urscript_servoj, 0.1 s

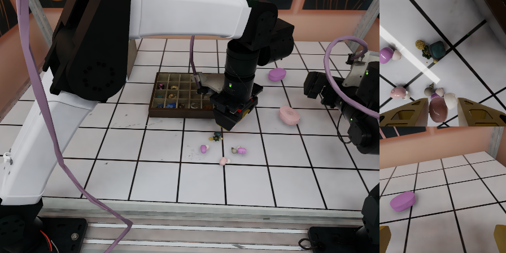R joints -5 90 12 65 2 7, 362 -337 101, 97 -11 -22, -13 -98 -11, 93. L joints -58 133 119 -75 0 -106, 247 -77 68, 1 -1 -100, 76 -65 1, 21. Camera -151 4 468, 69 3 -72, 3 -100 -1
servoj([-0.0823, 1.5625, 0.2079, 1.1339, 0.0362, 0.1269]) # right
rq_move(0) # right
servoj([-1.0085, 2.3188, 2.0696, -1.3082, -0.0029, -1.8580]) # left
rq_move(198) # left

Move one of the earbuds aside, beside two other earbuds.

servoj([-1.0987, 2.3547, 2.1106, -1.3199, 0.0035, -1.9249]) # left
rq_move(202) # left
